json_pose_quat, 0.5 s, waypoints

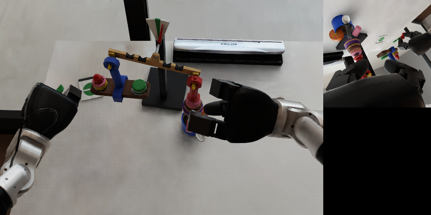R 303 -74 161, 50 66 -56, -50 75 44, 29, tips -13 59 126, -14 96 123, -48 37 56. L 378 205 58, 48 16 -86, 69 -67 26, 18, tips 21 73 121, 24 98 126, 51 42 48. Camera -3 -26 708, 50 2 -87, -2 -100 -4
{"right": {"position": [0.303, -0.074, 0.161], "rotation": [0.345, -0.161, 0.868, 0.318], "gripper": 0.029, "thumb": [-0.013, 0.059, 0.126], "index": [-0.014, 0.096, 0.123], "middle": [-0.048, 0.037, 0.056]}, "left": {"position": [0.378, 0.205, 0.058], "rotation": [0.027, 0.876, 0.404, 0.260], "gripper": 0.018, "thumb": [0.021, 0.073, 0.121], "index": [0.024, 0.098, 0.126], "middle": [0.051, 0.042, 0.048]}}

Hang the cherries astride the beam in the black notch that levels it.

{"right": {"position": [0.265, -0.063, 0.171], "rotation": [0.151, -0.017, 0.854, 0.497], "gripper": 0.035, "thumb": [-0.013, 0.060, 0.126], "index": [-0.013, 0.095, 0.123]}, "left": {"position": [0.336, 0.182, 0.073], "rotation": [0.209, 0.851, 0.480, 0.040], "gripper": 0.011, "index": [0.025, 0.099, 0.126], "middle": [0.051, 0.043, 0.048]}}
